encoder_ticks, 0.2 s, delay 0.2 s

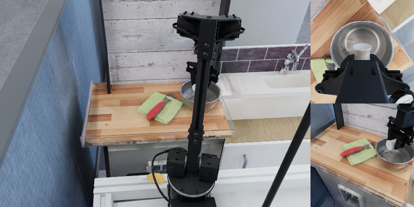R joints -13 17 13 0 60 26, 326 -75 77, -3 1 -100, -63 -78 1, 25. Camera -341 90 586, 75 -4 -66, -5 -100 0
1896,2236,2194,2051,2729,2338,25

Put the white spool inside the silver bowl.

1891,2256,2215,2052,2684,2334,18
